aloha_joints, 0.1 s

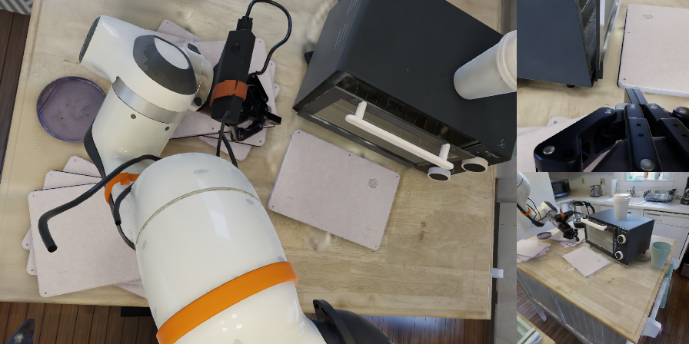R joints 24 56 -8 -81 -45 93 -38, 606 -17 47, -19 -88 -43, -98 22 0, 2. Camera 454 202 735, 7 -26 -96, -3 -97 26
[0.425, 0.975, -0.142, -1.413, -0.784, 1.619, -0.671, 0.02]

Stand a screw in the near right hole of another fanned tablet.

[0.423, 0.983, -0.142, -1.403, -0.783, 1.619, -0.672, 0.00]
